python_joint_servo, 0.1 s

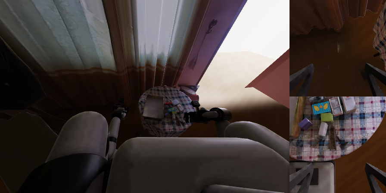R joints 30 27 25 -148 51 89 19, 371 -280 181, 43 0 -90, 0 -100 0, 89. L joints 17 16 2 -109 -4 43 -3, 529 283 78, 71 14 -69, -3 -97 -22, 89. Torso joints 508. Base. Camera 65 61 722, 70 0 -72, 0 -100 0
right.servo_j([0.528, 0.480, 0.439, -2.583, 0.893, 1.555, 0.334])
right.gripper.move(0.089)
left.servo_j([0.303, 0.274, 0.041, -1.903, -0.073, 0.742, -0.044])
left.gripper.move(0.089)
torso.move(0.508)
base.move(0.000, 0.000, 0.000)

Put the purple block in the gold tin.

left.gripper.move(0.090)
base.move(0.009, 0.004, 0.000)
